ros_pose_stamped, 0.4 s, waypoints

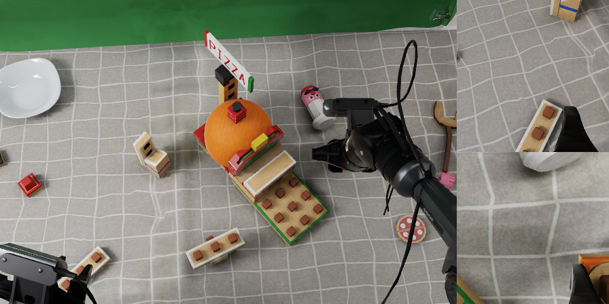R 432 -194 34, 24 -3 -97, -7 -100 1, 30. L 242 250 173, 66 -24 -71, -35 -94 -1, 34. Camera 94 41 929, 38 -3 -92, -7 -100 0
right_pose: {position: {x: 0.4322, y: -0.1940, z: 0.0343}, orientation: {x: 0.992, y: -0.034, z: 0.123, w: 0.009}}
right_gripper: {position: 0.0301}
left_pose: {position: {x: 0.2417, y: 0.2496, z: 0.1731}, orientation: {x: 0.910, y: -0.165, z: 0.374, w: 0.065}}
left_gripper: {position: 0.0335}

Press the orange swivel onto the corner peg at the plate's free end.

right_pose: {position: {x: 0.4334, y: -0.1930, z: 0.0428}, orientation: {x: 0.991, y: -0.029, z: 0.129, w: 0.007}}
right_gripper: {position: 0.0178}
left_pose: {position: {x: 0.2419, y: 0.2498, z: 0.1733}, orientation: {x: 0.911, y: -0.164, z: 0.374, w: 0.066}}
left_gripper: {position: 0.0326}
